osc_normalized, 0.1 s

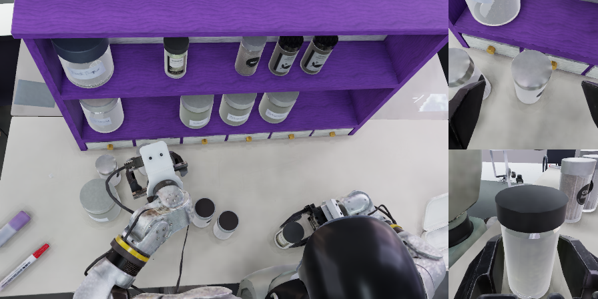R 145 -69 46, -30 94 -14, 95 30 0, 40. L 312 216 113, 77 23 -59, 29 -96 0, 81. Camera 13 201 859, 38 -17 -91, -12 -98 13

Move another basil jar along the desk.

[0.000, 0.000, 0.000, 0.000, -0.001, -0.013, -0.96, 0.016, 0.007, -0.017, 0.001, -0.012, 0.004, -0.59]
